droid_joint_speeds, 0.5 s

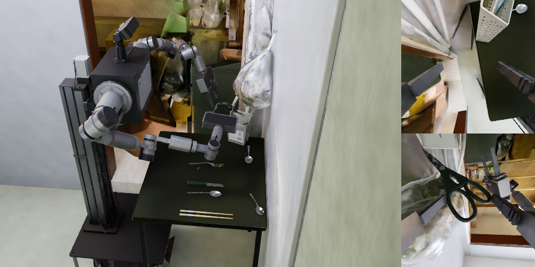R joints 131 -126 -54 -42 45 79 79, 434 180 290, 10 99 3, -99 9 8, 77. L joints -111 -28 137 -144 -38 88 -57, 367 409 194, 35 -5 -94, -17 -98 -1, 91. Camera 491 -1562 1322, -8 82 -56, 99 10 0

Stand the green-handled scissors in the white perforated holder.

[0.03, -0.07, -0.03, 0.38, 0.09, -0.57, 0.58, 0.61, 0.00, 0.00, 0.00, 0.00, 0.00, 0.00, 0.00, 0.00]
